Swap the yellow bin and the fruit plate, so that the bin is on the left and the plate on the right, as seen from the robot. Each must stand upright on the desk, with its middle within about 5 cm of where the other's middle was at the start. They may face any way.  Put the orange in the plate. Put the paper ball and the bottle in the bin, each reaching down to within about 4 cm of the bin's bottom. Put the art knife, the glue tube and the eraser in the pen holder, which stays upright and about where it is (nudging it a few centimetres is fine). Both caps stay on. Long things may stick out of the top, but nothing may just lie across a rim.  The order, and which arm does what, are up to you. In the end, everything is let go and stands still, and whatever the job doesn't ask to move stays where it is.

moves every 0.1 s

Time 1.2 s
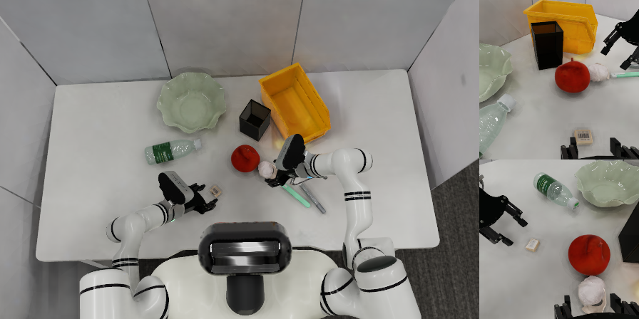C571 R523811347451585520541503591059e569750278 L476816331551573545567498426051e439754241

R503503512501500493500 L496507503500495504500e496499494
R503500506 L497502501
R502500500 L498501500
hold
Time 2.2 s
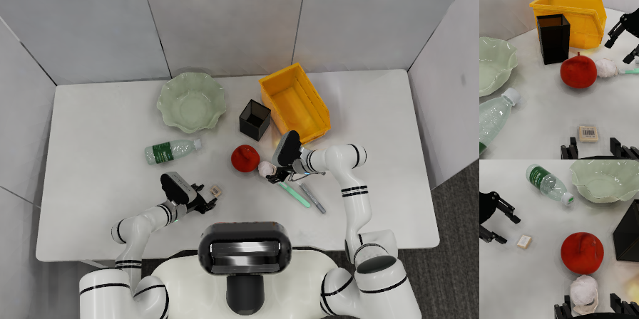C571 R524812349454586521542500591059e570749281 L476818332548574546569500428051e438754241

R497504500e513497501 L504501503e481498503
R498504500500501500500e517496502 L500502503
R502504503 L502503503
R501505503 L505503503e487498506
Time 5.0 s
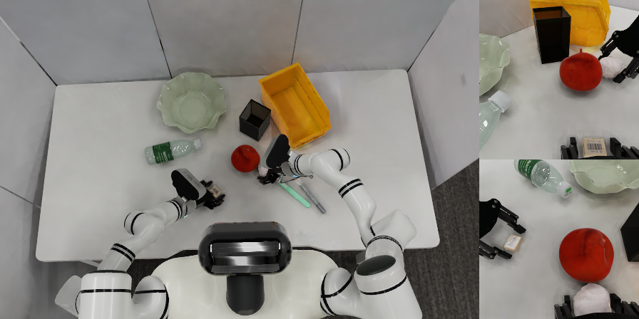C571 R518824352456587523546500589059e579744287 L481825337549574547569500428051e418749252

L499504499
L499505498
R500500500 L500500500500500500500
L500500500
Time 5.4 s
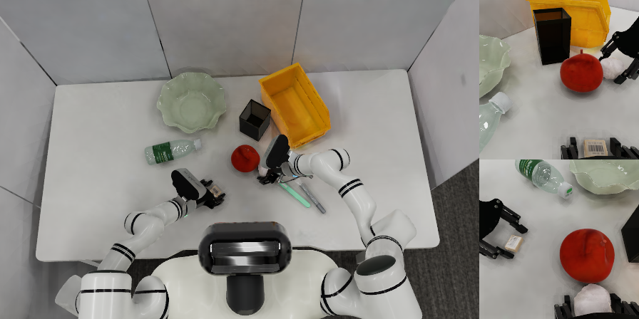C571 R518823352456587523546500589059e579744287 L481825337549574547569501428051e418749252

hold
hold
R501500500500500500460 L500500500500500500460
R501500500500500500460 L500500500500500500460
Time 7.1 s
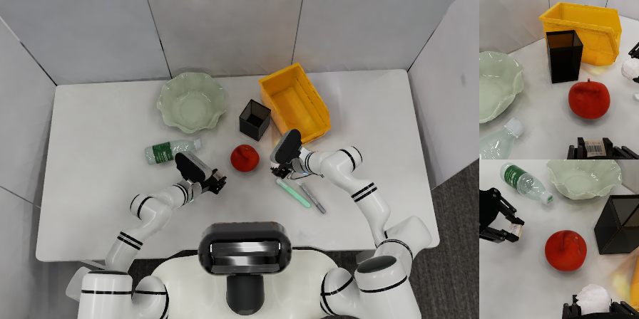C571 R530810354464588531557494582036e586742284 L486811347544575548574499433030e424751260

R559476528505516490490 L531463546499496501490e519493559
R554475533505516490490 L529464548500496502490
R536475543505514492490 L531465548500496502490
R521477550504512493490 L533466547499496501490
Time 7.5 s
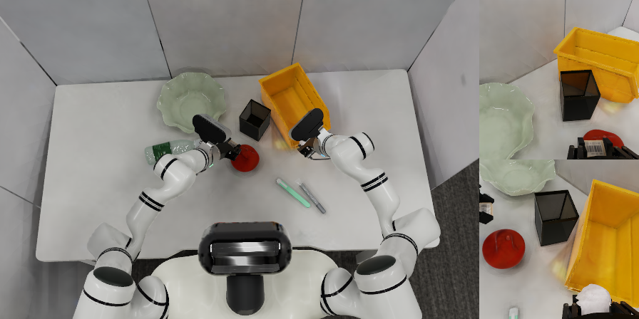C571 R549801369484589542573482566036e589738289 L497798367539577550580499440029e434745283

R506483541503507495490 L533473546499496501490e526467554
R499488530503504497490 L531481544500496501490e526462548
R498495515e489498509 L521488535501497502490
R498497505 L516493525
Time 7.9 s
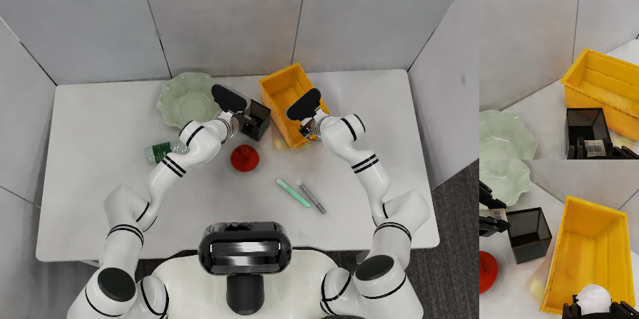C571 R549796379490588546576477561036e584735296 L506793383534579551583500445029e443734300

L510498511
L506497503
L502498500
hold
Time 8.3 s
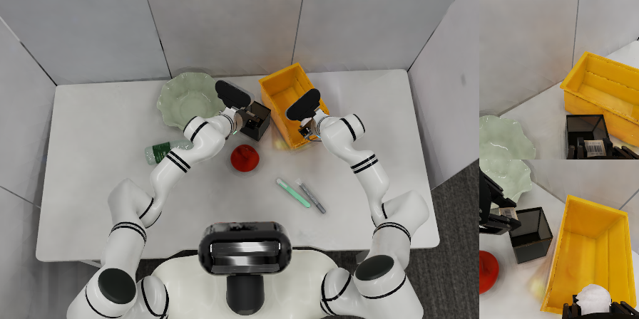C571 R549797379490588546576477561036e583735297 L508792384534579551583500445029e446732301

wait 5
R499510505 L503506504
R497520510 L505513507
R494534517 L510517509
R491543523 L512519511
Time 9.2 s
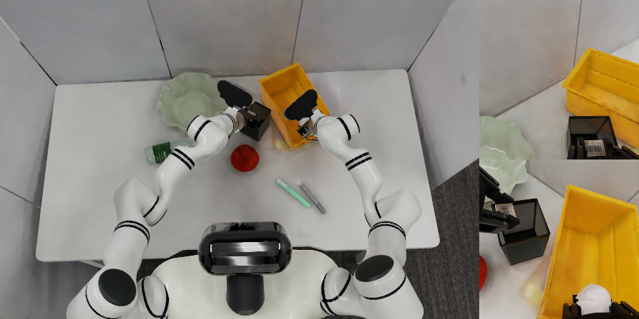C571 R549808384491589545576477561036e579735298 L509798388534579551583500445029e449730302

R491540521 L510513508500500499514e512488507
R489532520 L508506504500500499508e506490506
R490520515501499501518 L503501504501500500506
R492510509501500501518 L501500502
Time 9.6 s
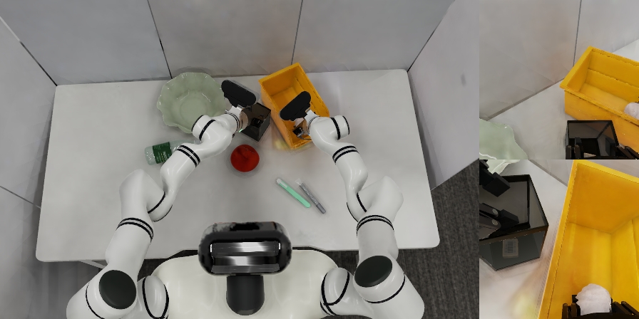C571 R547821390490589545576477561044e570733303 L511801389534579551584500445037e452727304

R494502506501500501514
R497500502
R498498502
hold
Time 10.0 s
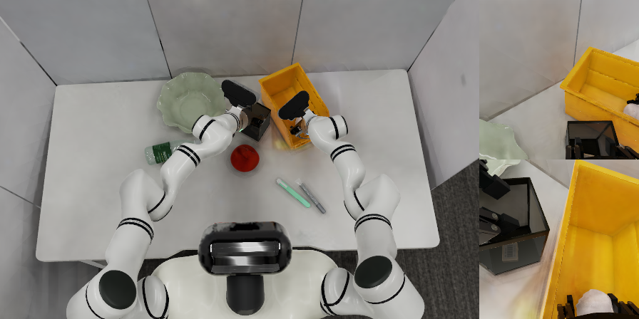C571 R546821391490588546576477561052e569733303 L511801389534579552584500445037e452728304

hold
R501490497 L497493496
R502481492 L494485492
R509465482 L481474490501504504500
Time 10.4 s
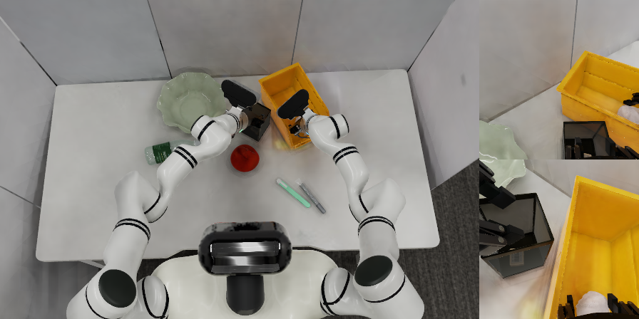C571 R545816390488588546576477561052e572734302 L512797388535578552583499445037e449729304

R513453473 L471466488502509507500
R515445474 L461469493504515511489
R515444474498501498500 L454477496505519515489e460482507
R505457475494500497482 L451492498505520516493e463484503
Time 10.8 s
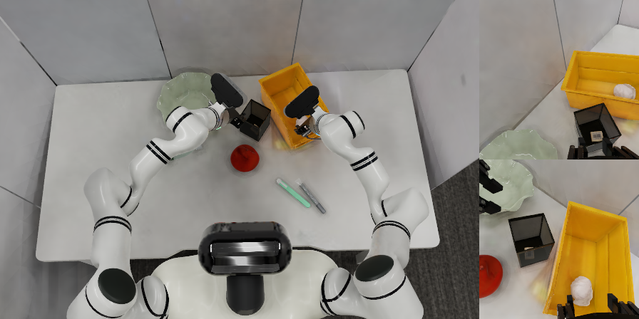C571 R548792378490589544576478562048e582733299 L497784383534581548563518425028e433725305

R496474473491499495482 L452504499505521516500
R483500465486497494489 L452516497505521516500
R477522457481496493500 L454518497506522515500
R472536449478496493500 L454520497505521515500
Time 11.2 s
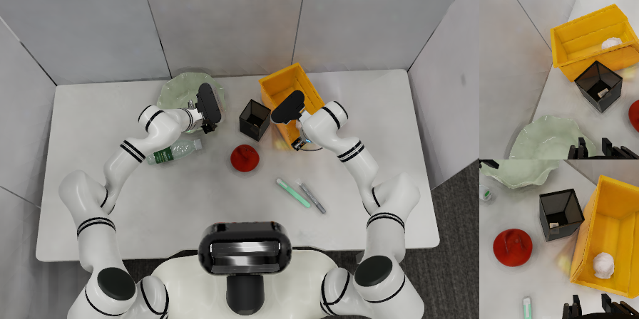C571 R542795362497597522572486568034e576730304 L478790382529585545527537411027e422722303

R469538450479496493500e458503508 L454520498505521516500
R472541455481496494500e458503505 L455520498506522516500
R474543460483496494500 L454520498506521515500
R482534474489498496500 L456519498505519514500
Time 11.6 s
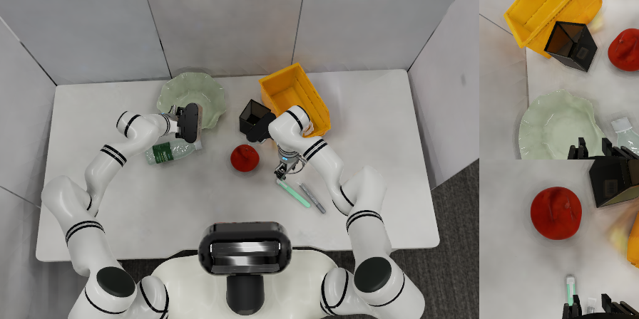C571 R533812344506600496568498573034e561730307 L461799381524587543485547413027e414721300

R486524484494498499500 L459518497505519514500
R494512494 L471513498503514510500
R497503498 L479509498502508506500e496505494
L492503500501503502500e499505496
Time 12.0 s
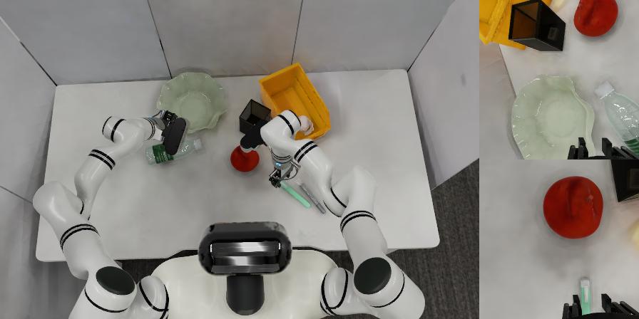C571 R531816342507599493567501574034e557730306 L450803381520588544463548420027e411721297

Re502496503 L497503498
Re502496503
R500499503
R501499503
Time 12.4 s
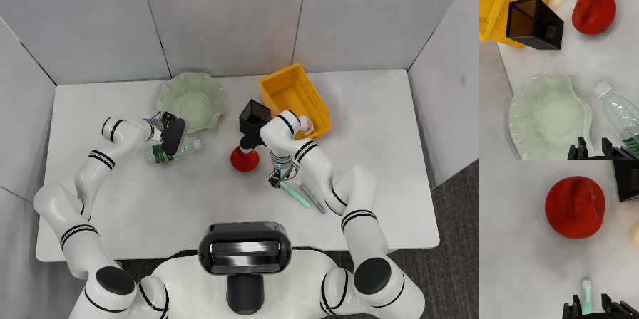C571 R530816341507599492567501574034e557730307 L449804381520588543464548420027e411722297

R501499502
R501500502
hold
hold
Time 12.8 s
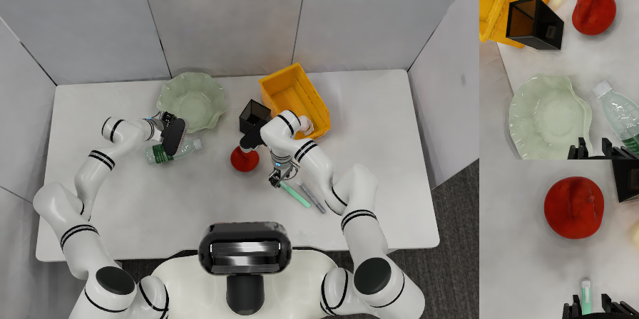C571 R530816341507599492567501574034e557729307 L449804380520588543464547420027e411722297

hold
R502502501
R503504500
R503506499
R503506498500500499500
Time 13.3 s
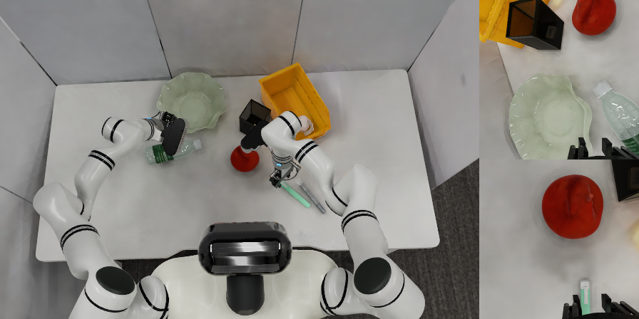C571 R531818342507599493567500574034e558730307 L449804380520588543464547420027e411722297

R502507498
R502507498
R502505499e504497502
R502504498e504497503
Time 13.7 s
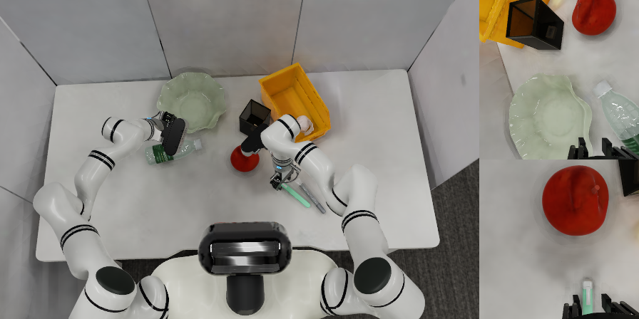C571 R532820341508599493567500575034e558730307 L449804380520588543464547420027e411722297

R502503501
R502505500
R502505499
R502505499
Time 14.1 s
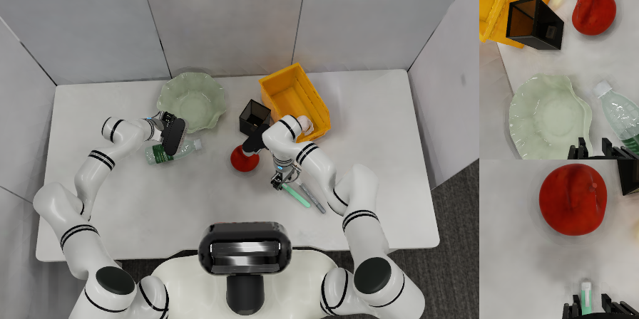C571 R532822341507599493567500574034e558730307 L449804380520588543464547420027e411722297

R501506499500500499500
R501507498
R499504499e502497502
R500504500e503497503
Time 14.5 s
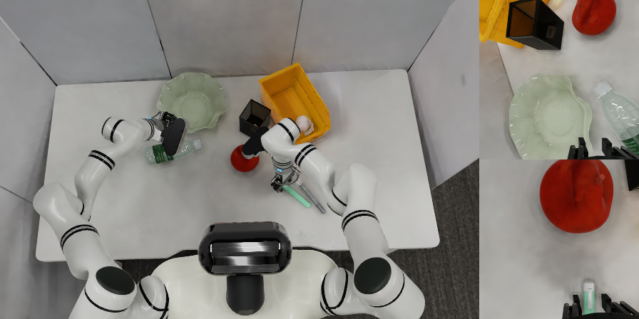C571 R532824340508599493567500574034e558730307 L449804380520588543464547420027e411722297

R501504502
R501505501
R500505499
R499504499
